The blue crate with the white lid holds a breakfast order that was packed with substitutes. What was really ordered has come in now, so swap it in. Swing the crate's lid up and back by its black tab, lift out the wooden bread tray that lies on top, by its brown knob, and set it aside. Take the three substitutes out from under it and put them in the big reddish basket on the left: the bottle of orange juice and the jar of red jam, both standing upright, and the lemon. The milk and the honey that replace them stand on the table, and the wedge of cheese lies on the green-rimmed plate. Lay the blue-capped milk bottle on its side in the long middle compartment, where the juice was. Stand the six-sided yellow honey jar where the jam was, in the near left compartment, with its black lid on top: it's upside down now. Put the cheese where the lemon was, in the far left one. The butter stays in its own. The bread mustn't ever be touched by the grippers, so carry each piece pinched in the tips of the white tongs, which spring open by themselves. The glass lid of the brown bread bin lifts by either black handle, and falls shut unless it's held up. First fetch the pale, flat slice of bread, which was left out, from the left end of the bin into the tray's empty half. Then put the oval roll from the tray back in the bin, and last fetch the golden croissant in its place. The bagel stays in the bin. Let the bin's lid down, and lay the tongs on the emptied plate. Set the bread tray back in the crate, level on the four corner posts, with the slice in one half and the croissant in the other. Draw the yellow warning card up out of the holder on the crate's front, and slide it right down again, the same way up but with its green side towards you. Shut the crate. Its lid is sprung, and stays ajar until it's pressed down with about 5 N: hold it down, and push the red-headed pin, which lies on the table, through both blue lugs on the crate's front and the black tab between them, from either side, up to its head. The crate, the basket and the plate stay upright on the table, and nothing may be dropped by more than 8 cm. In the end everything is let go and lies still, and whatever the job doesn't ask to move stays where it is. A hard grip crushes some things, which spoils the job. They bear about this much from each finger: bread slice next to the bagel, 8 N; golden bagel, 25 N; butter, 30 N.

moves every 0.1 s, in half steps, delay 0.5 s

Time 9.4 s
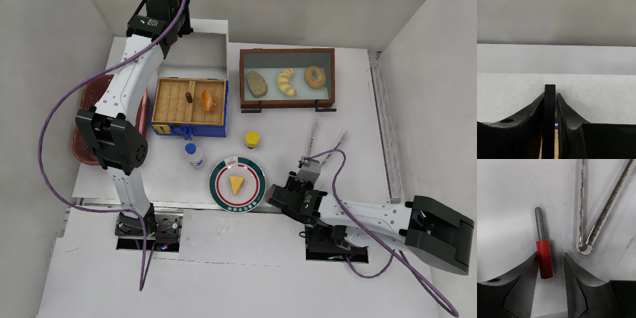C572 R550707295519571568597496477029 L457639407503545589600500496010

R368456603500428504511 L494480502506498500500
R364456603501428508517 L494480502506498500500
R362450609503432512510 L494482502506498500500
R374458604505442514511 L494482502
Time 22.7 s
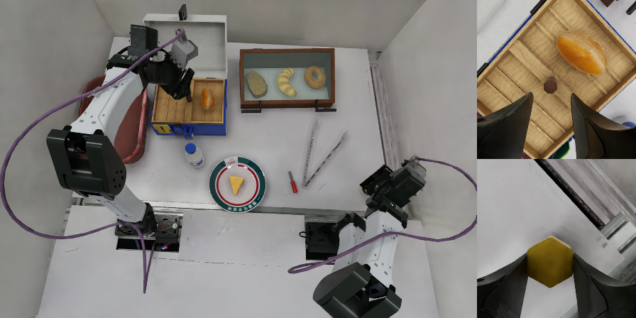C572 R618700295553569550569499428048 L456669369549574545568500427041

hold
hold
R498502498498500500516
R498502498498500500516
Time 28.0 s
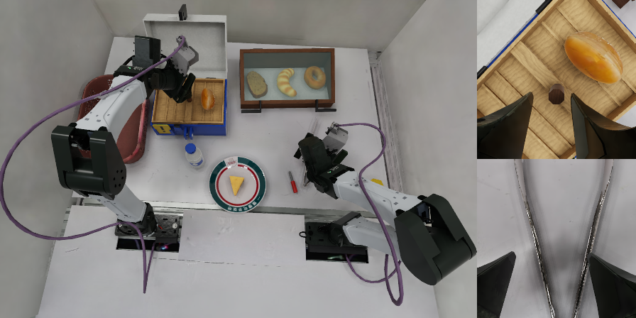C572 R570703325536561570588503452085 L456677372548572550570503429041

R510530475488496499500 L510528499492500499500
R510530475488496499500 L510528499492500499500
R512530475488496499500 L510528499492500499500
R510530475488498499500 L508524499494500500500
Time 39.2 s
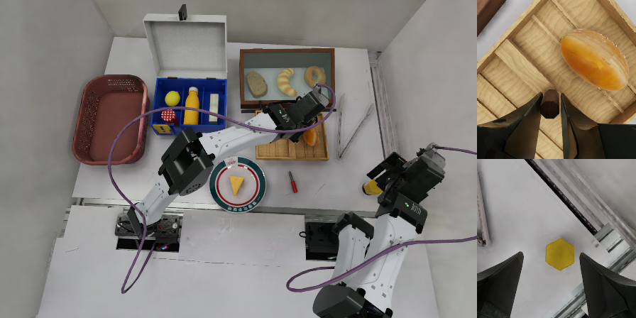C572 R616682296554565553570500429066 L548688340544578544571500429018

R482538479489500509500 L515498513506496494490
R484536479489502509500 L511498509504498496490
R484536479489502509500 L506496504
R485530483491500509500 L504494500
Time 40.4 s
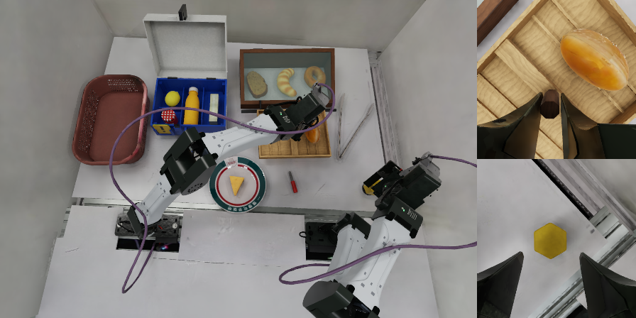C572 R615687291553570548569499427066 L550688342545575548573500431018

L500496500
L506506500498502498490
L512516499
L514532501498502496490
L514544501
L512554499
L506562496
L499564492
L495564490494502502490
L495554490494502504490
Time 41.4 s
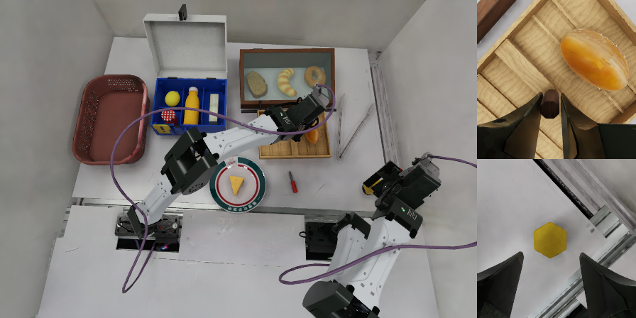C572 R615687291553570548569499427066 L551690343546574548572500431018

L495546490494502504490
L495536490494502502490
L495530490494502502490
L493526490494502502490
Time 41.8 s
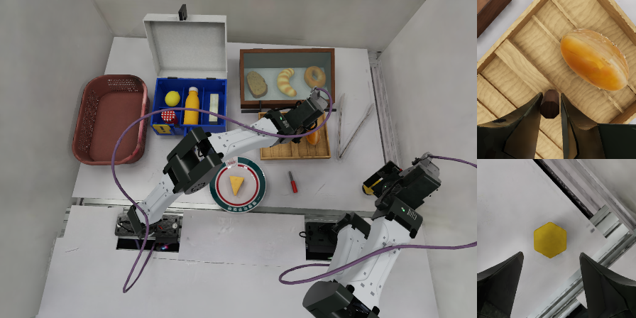C572 R615687291553570548569499427066 L551697343546574549572500431018

L493526488494502502490
L493528488494502502490
L493528488494502502490
L493524490494502502490
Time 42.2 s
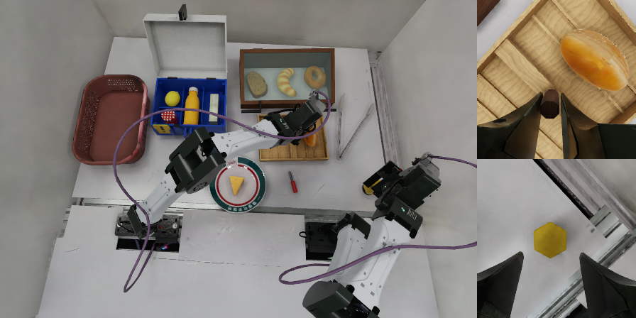C572 R615687291553570548569499427066 L551698343546575548572500431018

L497516492
L500510496
L498508498
L498508498
L498508498
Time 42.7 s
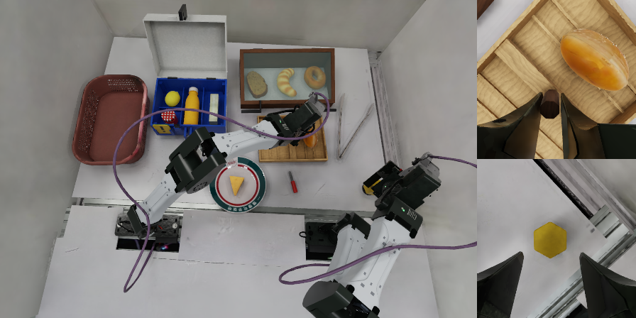C572 R615687291553570548569499427066 L551700342546576547572500431018

L498508498
L498508498
L498508498
L498508498
L498508498
L498508498
L498506498
L498506498498500500515
L498506498498500500515
L498506498498500500514
L494502500
L492498503
L492498503
L492498503
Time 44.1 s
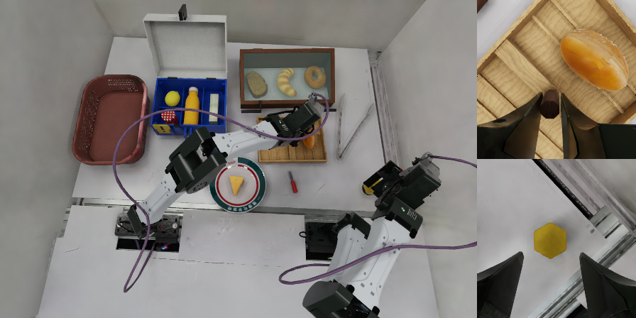C572 R615687292553570548569499427066 L551701342547575546572498430030

L475474492499500512500
L458450481493500517500
L440408483491494517500
L435358489493490509500
L414332499492482503507
L392326510492472499507
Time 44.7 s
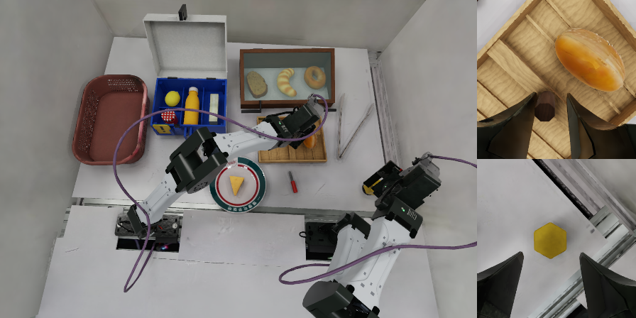C572 R615687292553570548569499427066 L551702341547576545572497430032

L367344520488466501512
L353372517484464505507
L348396510481464508511
L350406502479466510506
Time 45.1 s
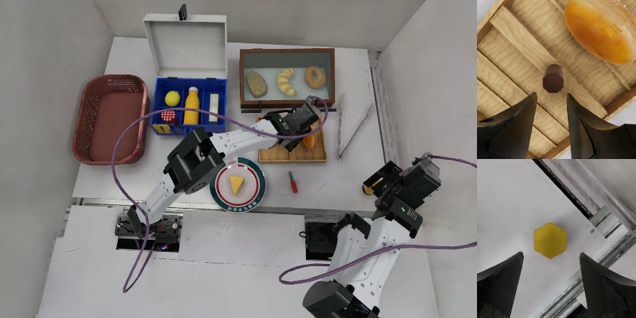C572 R615687292553570548569499427066 L541693337537584540574499432036

L352414503479468508508
L352416509478468506500
L353426521480466504505
L354434529482466503500
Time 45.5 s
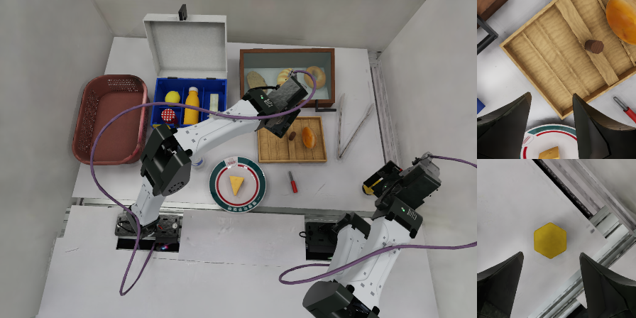C572 R615687292553570548569499427066 L522677342528587541585498447049

L356452533482466505500
L358464535480468506500
L363472541482470505500
L365484547482470505500
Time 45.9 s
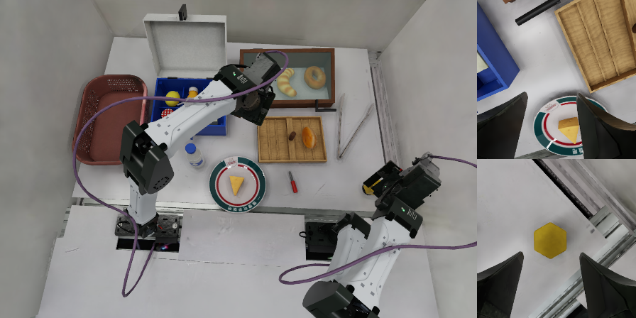C572 R615687292553570548569499427066 L503671346518592536592497461055

L380512555485476507500
L394536558488482505500
L420552550492492505500
L441556543498498502500
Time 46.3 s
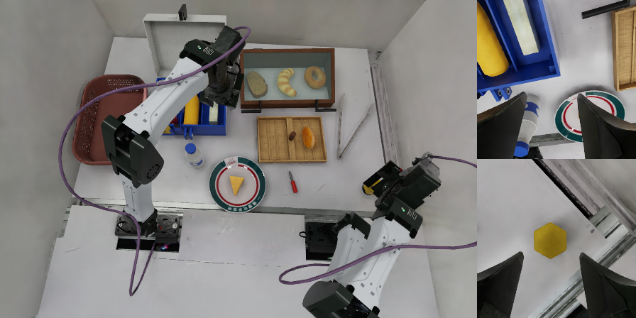C572 R615687292553570548569499427066 L481666355509595531598497481056

L462550531500502500500
L473552520498504500500
L481542514
L485534509496504500500
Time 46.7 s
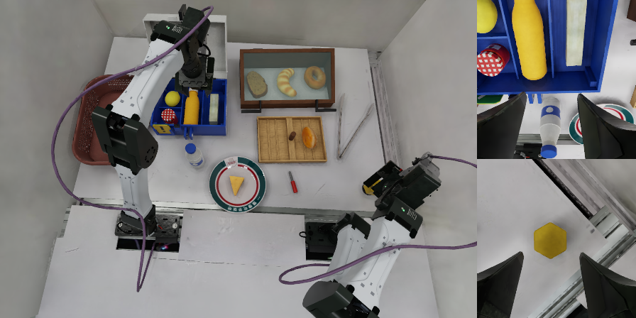C572 R615687292553570548569499427066 L463671365501596527600500497056

L486524503
L488520501
L488514497
L490508497
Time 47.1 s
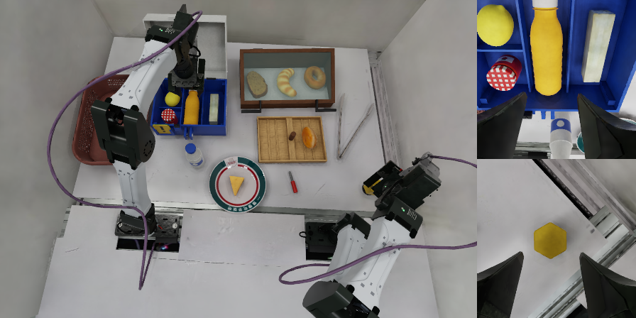C572 R615687292553570548569499427066 L458678369500597526600500498056

L490502499
L492500499
L492500499
L492500497
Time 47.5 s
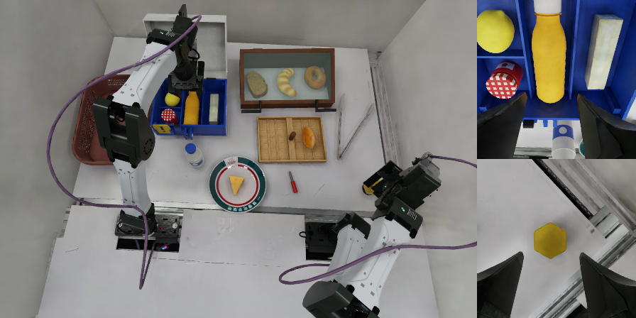C572 R615687292553570548569499427066 L457681369500597525600500498056

L492500497
L496500496
hold
L502498496
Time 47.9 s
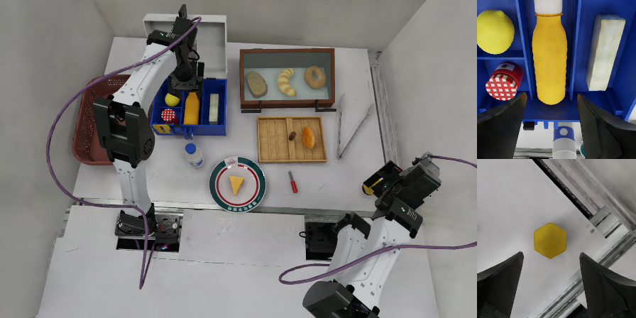C572 R615687292553570548569499427066 L457682370500597525600500498056

L502498498
hold
L502496498
L500496498
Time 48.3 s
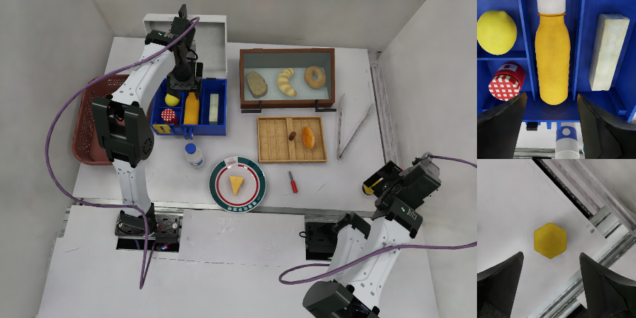C572 R615687292553570548569499427066 L456682370501597525600500497056

L500496498
L502496498
L500496498
L499518492484498501500
L497542484470496500500
L498564500464496501500
L497586514464494501500
L496586520476494500500
L498576520488494499500
L499556512494496498500
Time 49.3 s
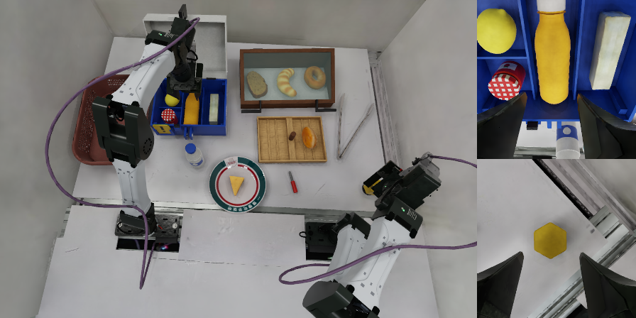C572 R615687292553570548569499427066 L456684369501598519600500497056

L501546514
L499546508
L496550500496496500500
L496544496494496500500
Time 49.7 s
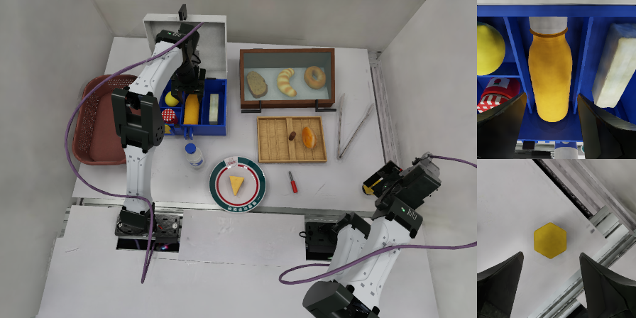C572 R615687292553570548569499427066 L456697372500600507600500498056

L496536496494496500500
L496530498
L496528498
L496526498
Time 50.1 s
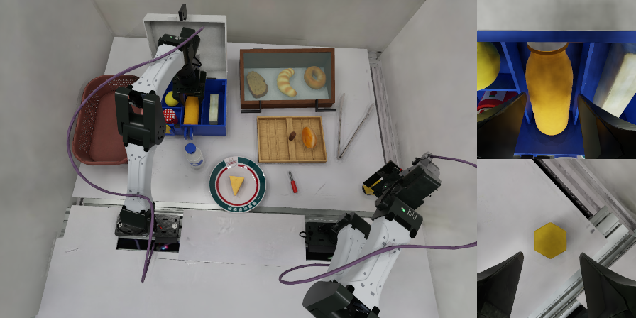C572 R615687292553570548569499427066 L456700372500600507600500498056

L496526498
L496524498
L496524498
L496522498
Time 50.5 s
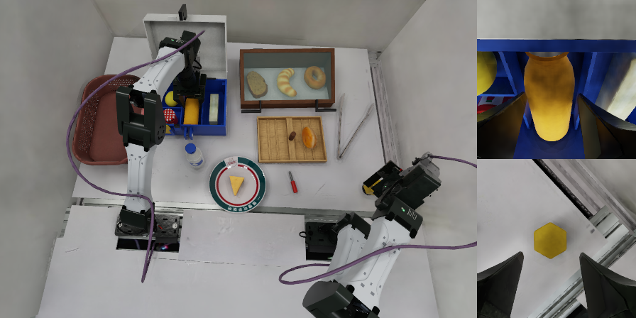C572 R615687292553570548569499427066 L456701372500600507600500498056

L498514498
hold
hold
L502496500
L502496500
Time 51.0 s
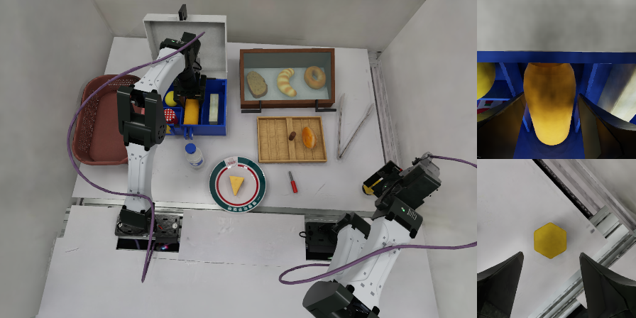C572 R615687292553570548569499427066 L455704372500600505600500499056

L500496500
L502494500
L500494500
L500494500
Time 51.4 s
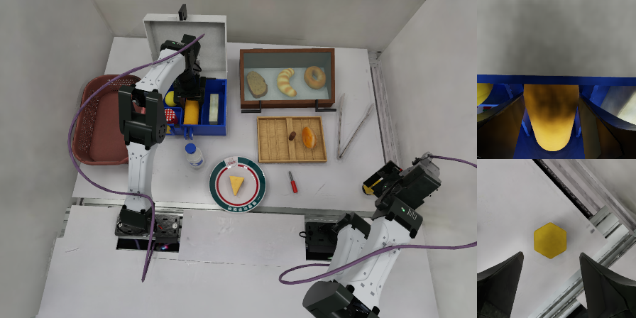C572 R615687292553570548569499427066 L455705372500600504600500500056

L500496500
L500496500
L500496500502502500460
L500496500502502500460
L500496500502500500460
L500496500500500502460
L500496500500500502460
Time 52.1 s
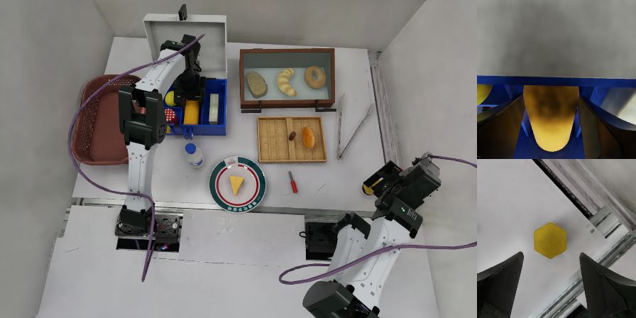C572 R615687292553570548569499427066 L455705372500600504600500500056

L495472486494500502490
L494448470486500503490
L494414472490500505490
L495384482494500504490
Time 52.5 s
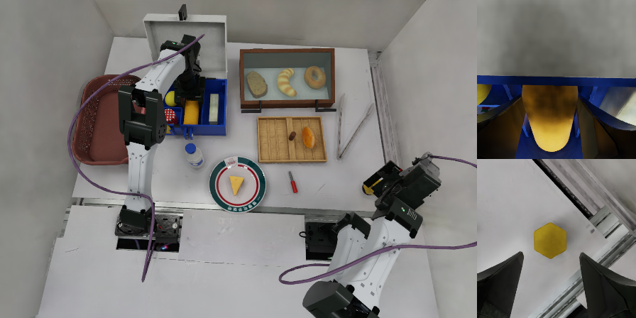C572 R615687292553570548569499427066 L455705372500600505600500500053

L489362509516500503490
L482350523534498503490
L462364527551494506490
L447364536565492509490
L432372529571490511490
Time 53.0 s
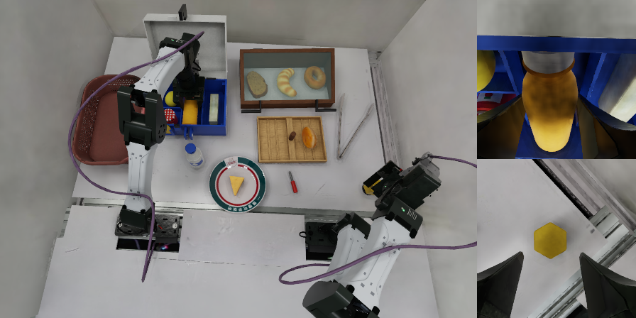C572 R615687292553570548569499427066 L455696371500600503600500500053

L431380537575488510490
L433394539573490512490
L433400541573490512490
L435400543573492512490
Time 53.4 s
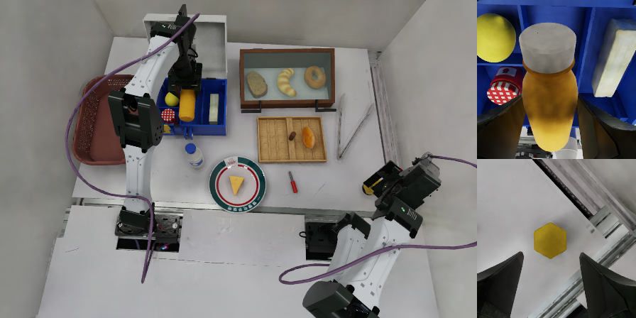C572 R615687292553570548569499427066 L453683371498599515600501501053

L433392543575492512490
L432382549579492514490
L432376553583492514490
L428378556585492515490
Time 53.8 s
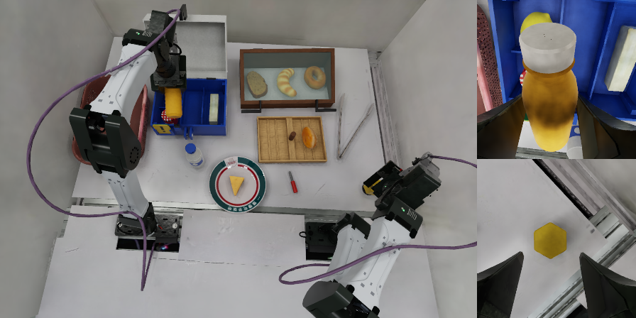C572 R615687292553570548569499427066 L443671369493591540600504508053

L424378556587492515490
L418378560589492515490
L415374563591492515490
L411372567596494517490
